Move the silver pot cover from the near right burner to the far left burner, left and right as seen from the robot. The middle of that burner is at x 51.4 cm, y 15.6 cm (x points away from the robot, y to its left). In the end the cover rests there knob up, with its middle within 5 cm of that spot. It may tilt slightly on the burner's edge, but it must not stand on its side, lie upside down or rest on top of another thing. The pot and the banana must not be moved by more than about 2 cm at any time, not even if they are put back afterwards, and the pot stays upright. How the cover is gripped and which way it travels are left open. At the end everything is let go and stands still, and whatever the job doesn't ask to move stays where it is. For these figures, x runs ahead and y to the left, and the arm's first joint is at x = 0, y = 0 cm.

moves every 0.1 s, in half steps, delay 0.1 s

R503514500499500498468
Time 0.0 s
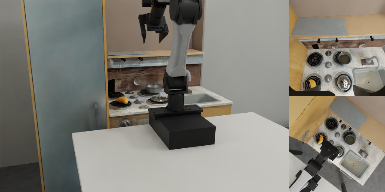C516 R508531590481566572597500525073

R506528498497500500468
R514558495492502499481
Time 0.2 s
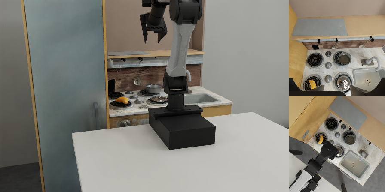C516 R508531591481565573597500525049

R521592488486502498500
R521596485484502494500
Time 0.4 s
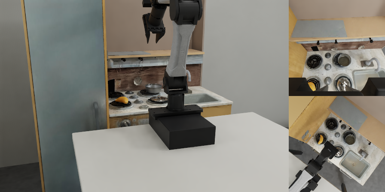C516 R509533592482565574597500524041

R519600482482500495500
R518600485485500496500
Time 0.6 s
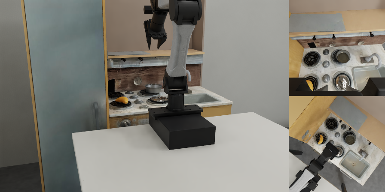C516 R511540591483567572597500522040

R522610482482500495500
R522618479480498497500
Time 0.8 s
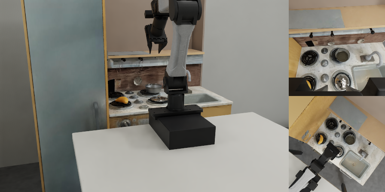C516 R512545591485568572598500521040

R522618479480498497500
R523624477478498496500
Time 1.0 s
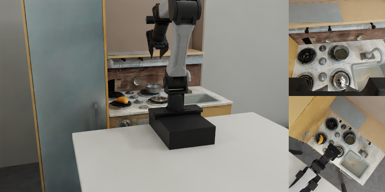C516 R514551591485568571598500520040

R519628475475498496500
R519622475475498496500
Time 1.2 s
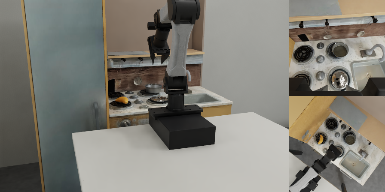C516 R515558591486570570598500519040

R516608474478496496500
R513586474480496497500
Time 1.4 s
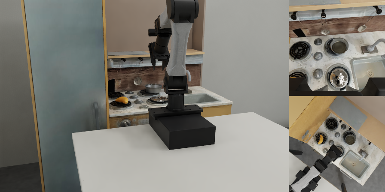C516 R517565591487573568598500519040

R510576473483496497500
R509570474484496499500
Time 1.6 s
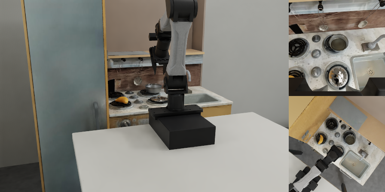C516 R518569591488574566598499519040

R510572473482498498500
R509568471482498498500
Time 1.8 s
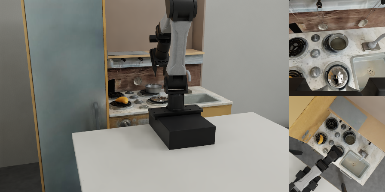C516 R518572591488574566598499519040

R508562473484498499500
R506554474486496498500
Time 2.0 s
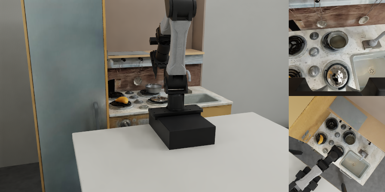C516 R519574591488575565598499519040

R508554473484496499500
R508556473484496499500
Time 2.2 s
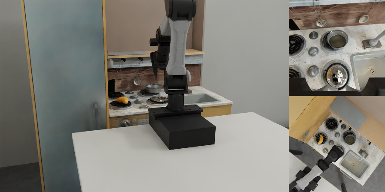C516 R519575591488575565598499519040

R506558471484498499500
R504554470484498499500
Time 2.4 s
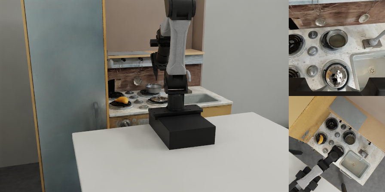C516 R519576591488576564598499519040

R504548470486498500500
R503542473487498499500
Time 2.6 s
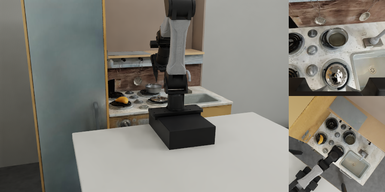C516 R519578591488576564598499519040

R503540473487498499500
R503540473487498499500
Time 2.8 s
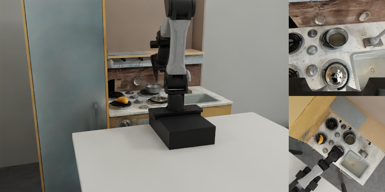C516 R519578591488576564598499519040

R503540473487498499500
R503534476488498501500
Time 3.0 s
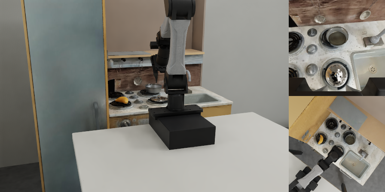C516 R520580590489577563598499519040

R501518487493498500500
R501506494
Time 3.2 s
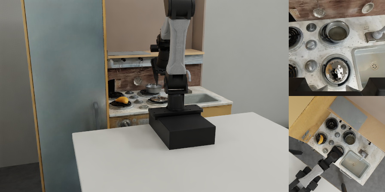C516 R520582588488579560598500519040

hold
hold
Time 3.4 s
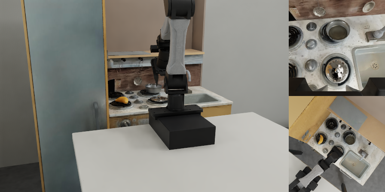C516 R520583588488579560598500520040

R499510508503500500500
R497520517506500501500
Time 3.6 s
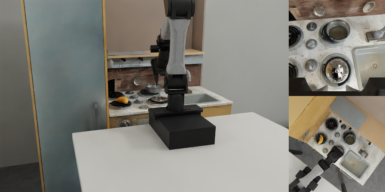C516 R520583588488579560598500520040

R494538526508500501500
R492546527508500501500
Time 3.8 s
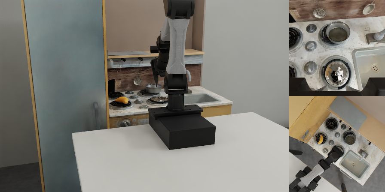C516 R519584590487577562598500520040

R493546525507500503500
R494532512
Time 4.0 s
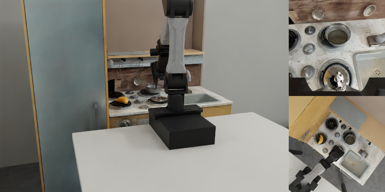C516 R519588593487575565598500520040

R494524509504500502500
R494520512507500503500
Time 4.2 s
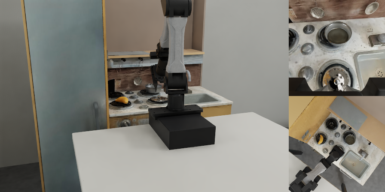C516 R519591594487574565598500520040

R494522509
R495524503501500502500
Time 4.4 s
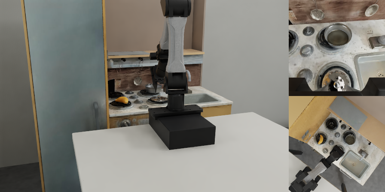C516 R519593596486573567598500520040

R495518506504500502500
R495512506
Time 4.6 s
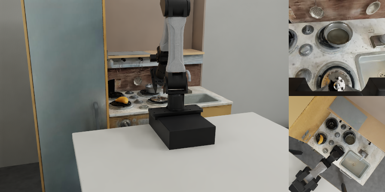C516 R519595596486572568598500520040

R495512503
R495514503503502500500
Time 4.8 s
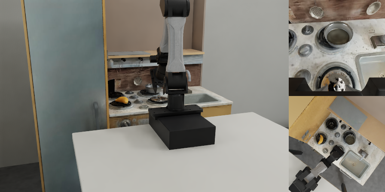C516 R518596596486572568598500520040

R495514503
R496510501
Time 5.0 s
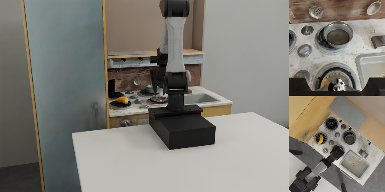C516 R518597597486571569598500520040

R498504501
hold
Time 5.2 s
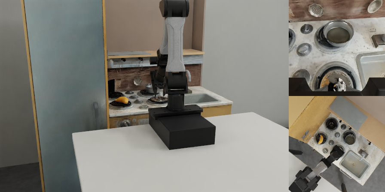C516 R518598596486571569598500520040

R498498504
R498498504
R498498504
hold
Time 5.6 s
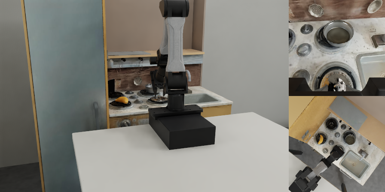C516 R518598597486571569598500520040

hold
hold
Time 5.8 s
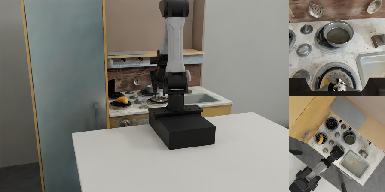C516 R518598597486571569598500520040

R498500501501500502460
R498500501501500502460
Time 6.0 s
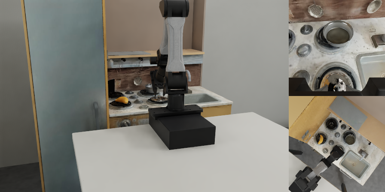C516 R518598597486571569598500520032

R497500500500500500476
R498502497500500500488
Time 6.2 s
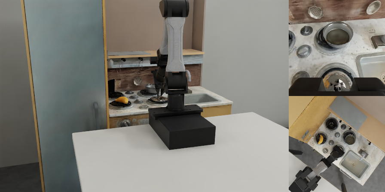C516 R518598597486570570598500519013

R499502498500498500488
R498502497500498500488
R499490498
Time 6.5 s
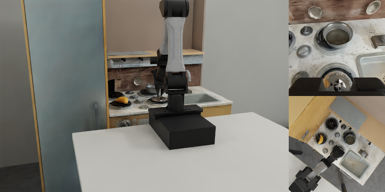C516 R518598597486570570598500519013

R497476500
R486450505
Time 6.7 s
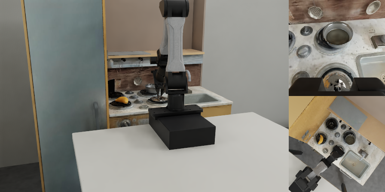C516 R519598597486570570598500519013

R475422513501496502490
R468414530508496501490
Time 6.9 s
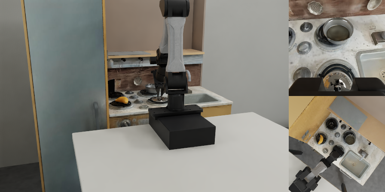C516 R518597594487575565598500520013

R467410550517498503490
R476426546520500503490
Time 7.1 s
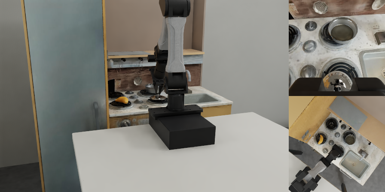C516 R515594594485576564598501522013

R488446535517500503490
R497456527514502502490
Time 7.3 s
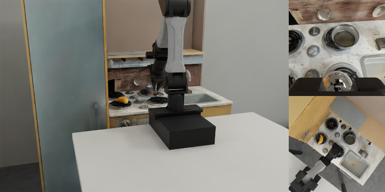C516 R514591595485574565598501522013

R497458527513502501490
R497458527513502501490
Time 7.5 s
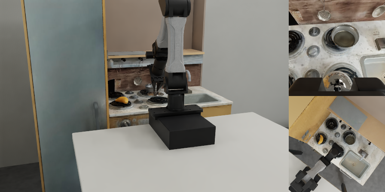C516 R514591595485574565598501522013

R497458527513500501490
R496462525511500502490
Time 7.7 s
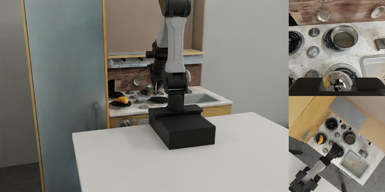C516 R514590596485573566598500521013

R497474517507500503490
R499490506
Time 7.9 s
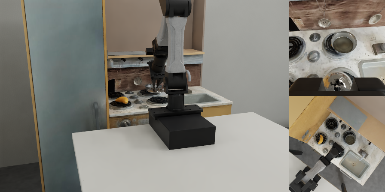C516 R513586599485571569598500521013

hold
hold
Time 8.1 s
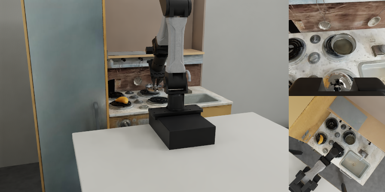C516 R513586599485570569598500521013

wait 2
R488498504
R475496506500498500490
